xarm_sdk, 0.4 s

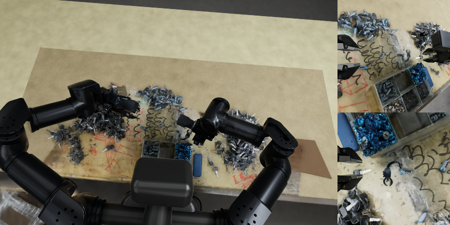R 359 -155 70, 3 3 -100, 91 -41 1, 24. L 431 161 180, 3 -51 -86, -93 29 -20, 25. Camera 29 -14 1200, 38 1 -93, 9 -100 2
right.set_servo_cartesian([358.7, -155.1, 69.7, 179.3, -2.1, 65.7])
right.set_gripper_position(191)
left.set_servo_cartesian([430.8, 160.8, 180.3, -166.7, -27.8, -113.7])
left.set_gripper_position(199)

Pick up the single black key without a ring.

right.set_servo_cartesian([363.1, -161.4, 33.6, 180.2, -0.3, 81.8])
right.set_gripper_position(176)
left.set_servo_cartesian([430.8, 161.0, 180.3, -166.7, -27.8, -113.6])
left.set_gripper_position(191)
